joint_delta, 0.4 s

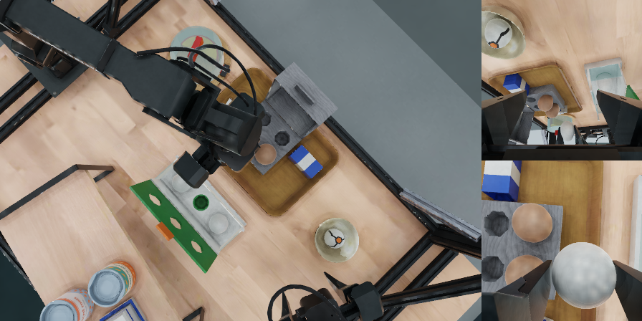R joints 20 113 90 -45 6 14, -137 -14 122, -3 40 -91, 100 7 0, 43. L joints -17 47 43 -56 0 0, -66 260 164, -16 -47 -87, 95 -31 0, 79. Camera -113 39 732, -4 -5 -100, -73 69 0

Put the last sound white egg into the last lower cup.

R474546566417611812493 L500500500500500500501
